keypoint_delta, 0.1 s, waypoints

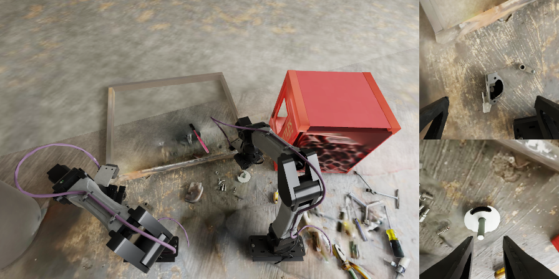R 167 844 442, 2 100 1, 81 -2 59, 30. L -334 764 283, 6 94 33, 99 -1 -16, 89. Camera 929, 1 83 56, 100 -2 0

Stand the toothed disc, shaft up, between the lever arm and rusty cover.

R503505486494498491500501499 L501500500503500500494499501
